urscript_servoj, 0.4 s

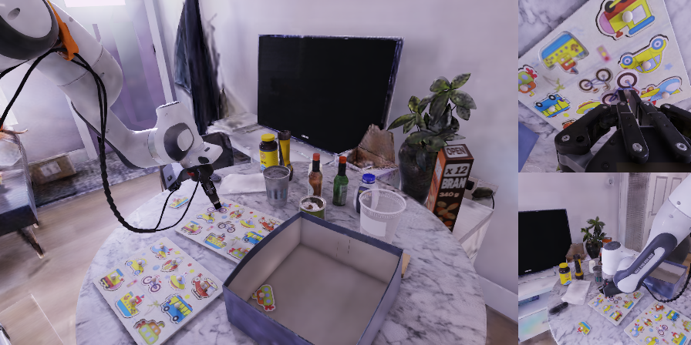R joints 38 45 -19 -104 -1 154 54, 637 204 68, 18 -16 -97, 49 87 -5, 12. Camera 147 -421 599, 66 58 -48, 64 -77 -6
servoj([0.6713, 0.7866, -0.3364, -1.8216, -0.0105, 2.6931, 0.9512])
rq_move(221)

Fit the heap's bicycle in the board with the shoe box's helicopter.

servoj([0.7583, 0.8627, -0.4652, -1.8429, 0.0904, 2.7104, 1.3320])
rq_move(255)
